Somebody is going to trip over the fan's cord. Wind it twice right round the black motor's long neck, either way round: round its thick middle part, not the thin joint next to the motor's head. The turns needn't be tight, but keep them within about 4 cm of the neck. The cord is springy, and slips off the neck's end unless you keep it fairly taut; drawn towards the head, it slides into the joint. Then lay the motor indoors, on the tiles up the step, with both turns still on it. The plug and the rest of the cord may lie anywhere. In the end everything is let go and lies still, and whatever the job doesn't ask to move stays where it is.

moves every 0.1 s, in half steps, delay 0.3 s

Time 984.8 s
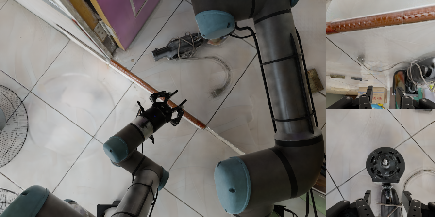C587 R539690338524597508532500405057 L519711272566547559433500575043

hold
hold
hold
hold
hold
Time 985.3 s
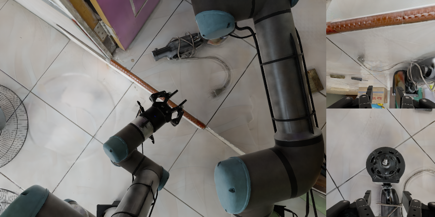C587 R539690338524597508532500405057 L519711272566547559433500575043

done
